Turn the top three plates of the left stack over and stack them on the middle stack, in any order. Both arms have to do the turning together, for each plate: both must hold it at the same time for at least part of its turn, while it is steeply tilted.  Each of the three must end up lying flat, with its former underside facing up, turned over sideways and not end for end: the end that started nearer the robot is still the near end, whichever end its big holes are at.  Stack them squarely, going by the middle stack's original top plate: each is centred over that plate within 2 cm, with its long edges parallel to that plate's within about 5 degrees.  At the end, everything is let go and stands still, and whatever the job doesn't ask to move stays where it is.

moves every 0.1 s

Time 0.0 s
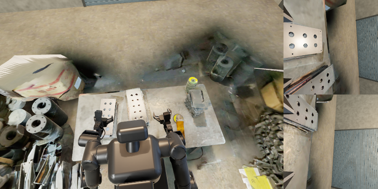C559 R528791386476525594597499525107e554776249 L419793375506556582600500492107e411789261

L501506504495501496490
L502511508490502492490
L500510514489502490482
L498511514488501490487
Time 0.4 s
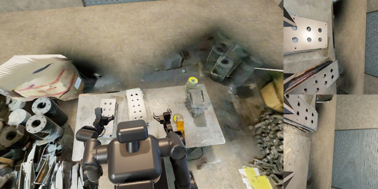C559 R528791386476525594597499525107e554776249 L422797377515564575599490489091e409791271

L495515513484502489482e446488541
L495516515482502486488e450486546
L494515516481502485482e452482545
L494516517480502485487e454479540
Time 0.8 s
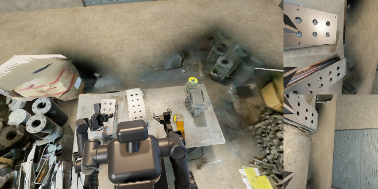C559 R528791386476525594597499525107e554776249 L423803381529575560595472489071e395787284

L495517516482502487482e459477534
L497517514485502490488
L502516511486503490482
L502515513486502490487e477478527
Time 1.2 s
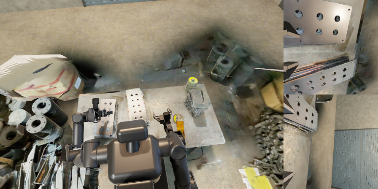C559 R528791386476525594597499525107e554776249 L423809386544580541589454494050e383779296

L501518512486502490482e478476527
L497522511486503491487
L494525507492502494492
L490526505497500498500
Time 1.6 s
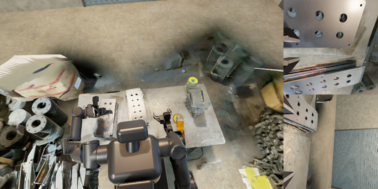C559 R528791386476525594597499525107e554776249 L422819390554580527583445499035e379774305

L494515501e493494498
L498504500e489492497
L498501499
hold
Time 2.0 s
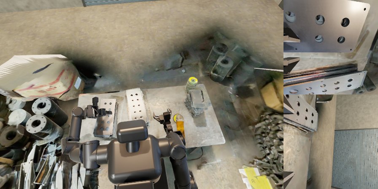C559 R528791386476525594597499525107e554776249 L421822390554580527583444500034e378772305

hold
hold
L500506501
L500513502
L501514501
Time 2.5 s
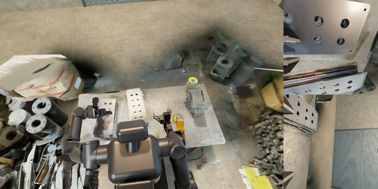C559 R528791386476525594597499525107e554776249 L420824391554580527583444499034e378772305

L501513499e490492497
L498509499e486488497
L493506497
L489505498
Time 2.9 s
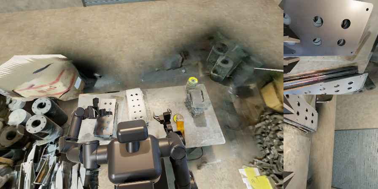C559 R528791386476525594597499525107e554776249 L420826391555579527582443499034e374769305

L485504498
L478504498e486486498
L473505498e484483499
L467506498499499503500
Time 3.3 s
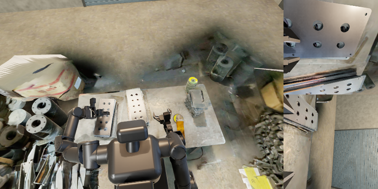C559 R528791386476525594597499525107e554776249 L413826391556578527581442498033e370765305

L468506499499499503500
L479497499
L490488498
L486485499501498497500e488485495
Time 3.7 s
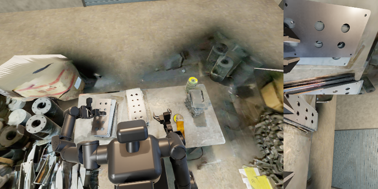C559 R528791386476525594597499525107e554776249 L407823391555579527582443499033e367761304

L477486501503497493500e485482491
L468495499503495490500
L470500499504494486500
L467503498504494486500
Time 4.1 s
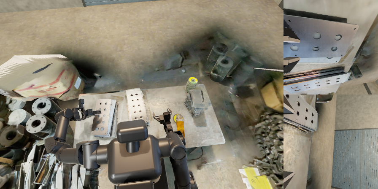C559 R528791386476525594597499525107e554776249 L396819391567565536570429500033e363756301

L468502498504494486500
L468502498504493486500
L468504498504493486500
L473512498503494488500
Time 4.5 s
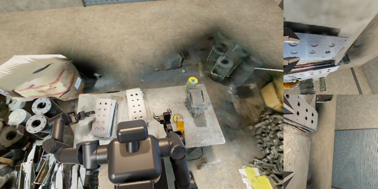C559 R528791386476525594597499525107e554776249 L383820391575547546553415499033e363756301

L478519499503495489500
L491526500501497494500
L499531500
L503517501
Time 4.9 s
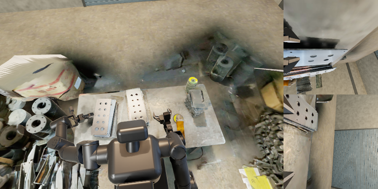C559 R528791386476525594597499525107e554776249 L380829391577541549547412500033e367760305

L501506500
hold
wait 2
L509501500
L518500501500502500500
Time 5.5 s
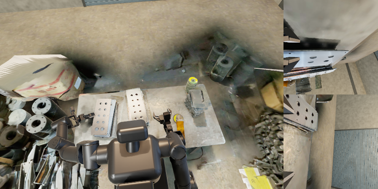C559 R528791386476525594597499525107e555776249 L382830391577541549547412500033e367761305

Re521496504 L522500499
Re527495506 L522500499
R499501499 L515497497
R499501499 L506492498
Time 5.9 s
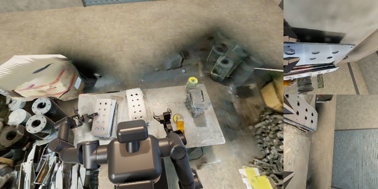C559 R528791386476524594597499525107e561775251 L389829391577541548548412499034e367762302

Re518495504 L501483499500500500487
Re522494506 L502475501500500499487
R499502499 L503470502501500498479
R499502499 L506470503502500499485
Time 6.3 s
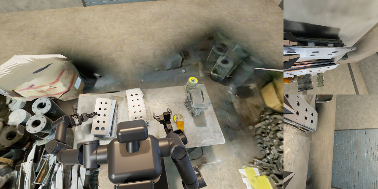C559 R528791386476524594597499525107e567774252 L390822390577542547548412501017e364759299

L507475502502500499480
Re511496503 L507479502501500499486
Re513496504 L508483501498504506493
L508484500496509513495
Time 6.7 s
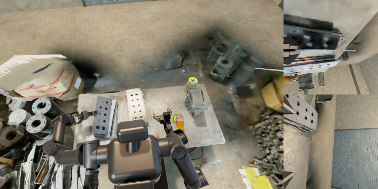C559 R528791386477524594597499525107e569773253 L393815391576547544553415500005e362756297

L509483500495511515495
L511484500494510515495
L512473500496506514495
L512461501499503513495
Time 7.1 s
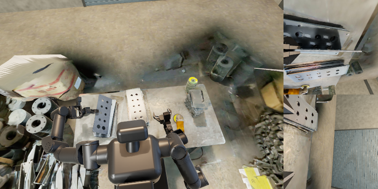C559 R528791386476525594597499525107e570773253 L397808390567567531571429501005e361752302

Re506498502 L521460506501500513495
Re507498503 L534460513503498511496
L552465518503497508496e500497506
L558475517502497508496e505503513
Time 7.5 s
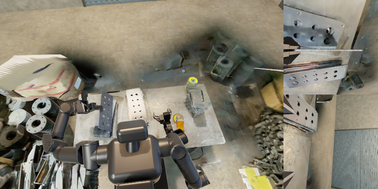C559 R528791386476525594597499525107e571773254 L409798394550580534583445505004e361752304

R482498501498501497487 L558482515501497509496
R465496502495502495487 L559481516501497508496
R451489504496500495475 L561478517502498508496
R448487506496501494482 L560479518502498508496
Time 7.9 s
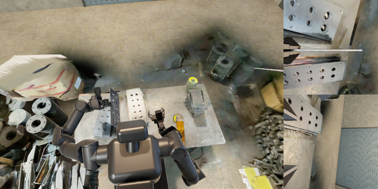C559 R515792387482535592597492522086e566780263 L430796399534587535591460512004e369757314

R446487506496501495474 L560479517502497508496
R445485506497501495482 L560479517501497508496
R447487506496501495474e453524552 L559480517501497509496
R446487506495500495483e447518551 L558480518502497509496e540491545
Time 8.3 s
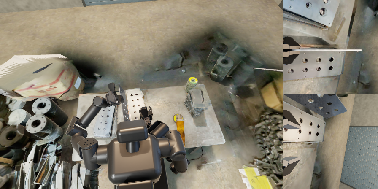C559 R495790388489544589597484519056e549791281 L453792405518592535595475518004e385762329

R447487507496501494475 L542492514502498506496e525487532
R446487506496501495482 L526503509502499504496
R449489500498500497489 L509509506501499503496
R457489498 L505506503e496491504
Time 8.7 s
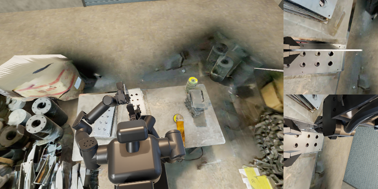C559 R475786388494549587596479519035e532793298 L462795407512593536596480520004e391760336

R462497495 L502503503e491486504
R465502496 L500499503
R479502497 L500496504
R493499500 L500496503
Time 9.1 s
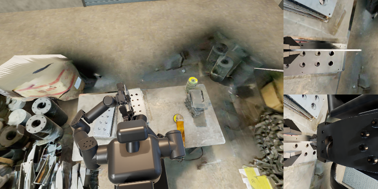C559 R464787387493549587596479519035e530792305 L462797407512592536596480519004e390757336

R499497501 L500496502
R499498501 L500496502
R499498501 L500496502
R500498501 L500496502
R500498501 L500496502
R500498501 L500496502
R500498501 L501497502
R500498501 L501497502
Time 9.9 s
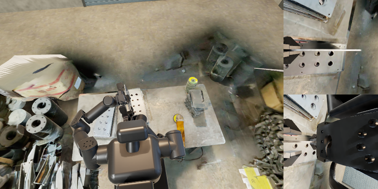C559 R464787387493549587596479519035e531792305 L462797407512592537596480519004e389757336

L501497501
L501497501
L501497501
L501497501
R500512502 L501499501
R501524503 L501502501
R504526502499500499489 L501502501
R504520500499500499489 Le493488504
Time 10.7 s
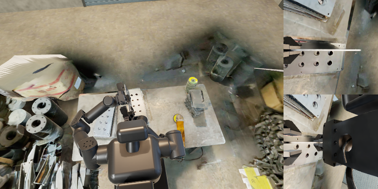C559 R465793388493549587596479519028e535792305 L462797408512592538596479519004e389757336

R502511499500500500469 Le493488504
R500506498500500500474
R500502499500500500486
R500502499
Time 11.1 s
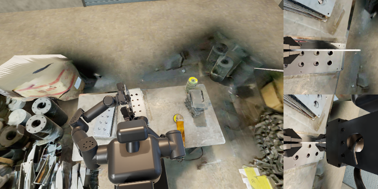C559 R465795388493548587596480519004e537792305 L462797408512592538596480519004e388754338

R500502499
R500502499
R503501500499500502496 L503501500499500503496
R506501501498500505496 L506500501498500506496
R512500503497500510496e523499499 L511500503497500510496
R516500504497500513496e530498499 L514500504497500512496e524480525
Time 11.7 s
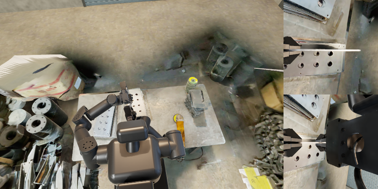C559 R468794389488549586598491519004e542792304 L465796409502594535598490520005e394752342

R517501505497500513496 L516500505497500513496e526472527
R517502504497500513496 L515501505497500515496
R516503504497500513496 L515502504497500514496
R515503503497500512496e526496493 L514502504497500513496
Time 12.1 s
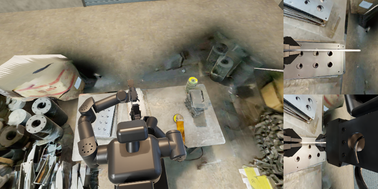C559 R475794391478549584598511519004e553791300 L471796411484594531597510520005e404740352

R510503501497500507496e519496499 L509502502499500508534
R506503500498500503496 L505502501500500503534
R504502500499500503496 L502498500500500498526e498482503
R505503500499500504496 L503493500500500495508e493478502
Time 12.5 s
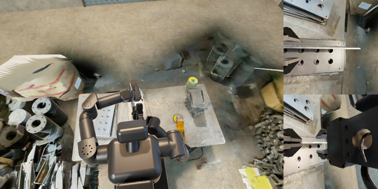C559 R477794391475549584597518519004e558790299 L475794411484594531598510520036e408732355

R509504501498500507496 L499478502502500492500
R513505502497499510496 L500471500502500488500
R516507504496500514496 L477481495503500489500
R518508506496500516496 L455495489502500490500e443492476
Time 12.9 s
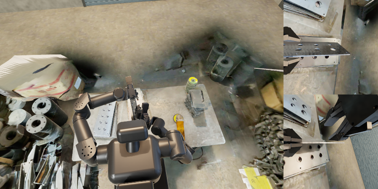C559 R482796393465546582592535519004e564788294 L470785411500593536598493519037e395728350

R520509506496500516496 L443507484500500490500e437495466
R521510505496501516496 L442507483501501491500
R520511504496501516496 L447520479499504489500
R520512504496501516496 L452531476498507487500
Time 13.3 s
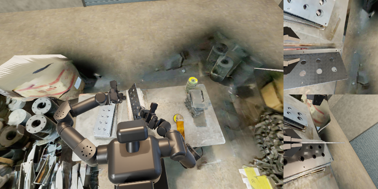C559 R489800395454541579580557517004e569786286 L449788405518591537596475513037e372727335

R519513504496501516496 L454540475497509487500
R519514504496501516496 L456544474496510488500
R518515504496501516496 L455546474496510488500
R517515504496501516496 L455545474496510487500
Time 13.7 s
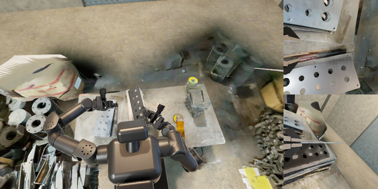C559 R495805396445532577563576514004e571784281 L434802396543585530590456497037e361730319

R515516504496501516496 L456546475496509488500
R514517504496501517496 L457547477496508489500e495515484
R513519503498501510514 L467545484496504494500e500517492
R511519503500501502513 L476541492497500499500
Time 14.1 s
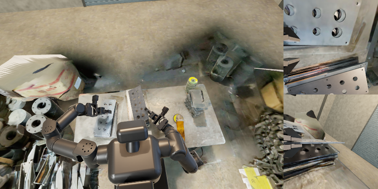C559 R500814396440526576550586510011e571784279 L420818390556579523582444490037e359734313

R507518503500501500523 L490524495
R504516503501500501515 L495512495
R502515503501500501512 L498506496
R501513504501501501505 L498506496
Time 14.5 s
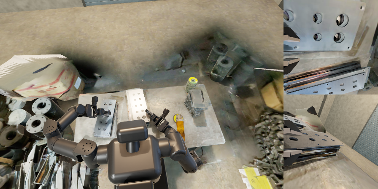C559 R502823396441527576550586509033e570784279 L418822389556580523583444490037e359736313

R499509505 L499504497
R500511503 L500502498
R515507501
R528501501
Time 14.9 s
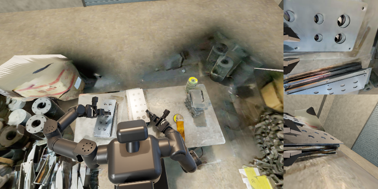C559 R506826397440525576549587510034e570785280 L418822389556580522583444491037e359736313

R525500510501499491495
R511501517502498484495
R501496523503498483492e500503520
R497497523503498482494e497504521
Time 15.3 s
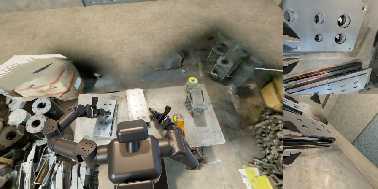C559 R511827403446537576567574512027e573783286 L418822389556580522583444491037e359736313

R496496524503498482491
R495496524503498483494
R496496524503498482491
R496497524503498482494
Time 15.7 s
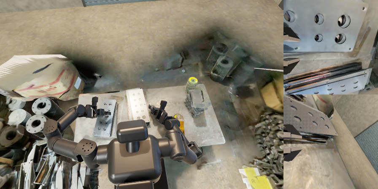C559 R510827412455548576583553516017e573784295 L418822389556580522583444491037e359736313

R496497523503498483492
R496497521502498484495
R497497513501499492500
R499496506
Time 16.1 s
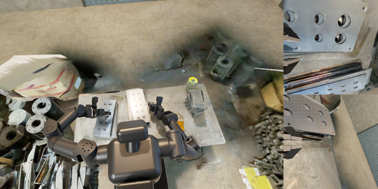C559 R509826419462553576591538518011e571784304 L418822389556580522583444491037e359736314

hold
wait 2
R489500502 L499507501499500500500
R478501505500501500500 L499513501498500500500
R477500503 L499514501
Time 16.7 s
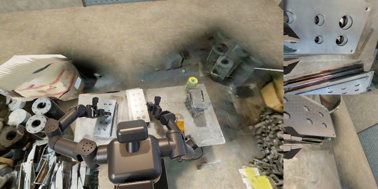C559 R504827420463553576591538517011e568785305 L418825389556580521583444491037e360737315

R484499500 L499513501
R486499498 L497508501
R481498497 L494504501
R480498496 L489504501
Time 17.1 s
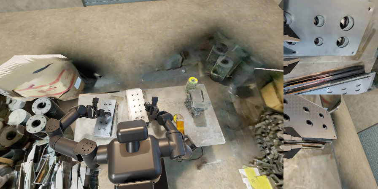C559 R499828419464554576591537517010e565787306 L418827389558579520582443491037e361738316

R482497497 L484504501
R486497498 L478504502
R487497497 L475504502
R501493499 L472504503
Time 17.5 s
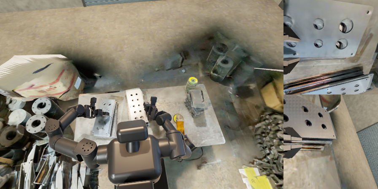C559 R498827419465554577592537516009e565787306 L412827390558579520581442491036e360737315

R514488501 L472504502
R518469490501499501510 L480496501
R518457479501500499509 L488488500
R513450472501500500515 L484484502501498497500
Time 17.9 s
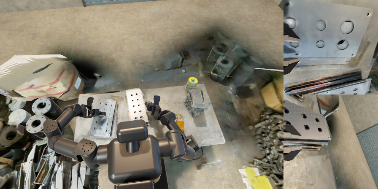C559 R504814414463553576591538517019e572784302 L406825390557579520582443492036e360736314

R514449472500500500510e516494480 L477484505503497492500
R512454473500500500513e512495483 L468492504503495489500
R512457477501501500508 L468496504504494486500
R507477487501500499505 L466501503504493486500e500511494
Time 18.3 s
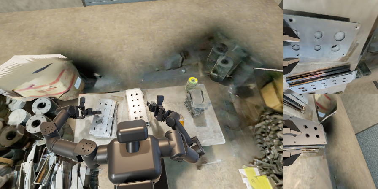C559 R508796404463553576591538517033e577782296 L396821391570566527570429493037e359736312

R503492497 L466502501503492486500e502513497
L468500502503492485500
L469501503504493485500
L472511502503494488500
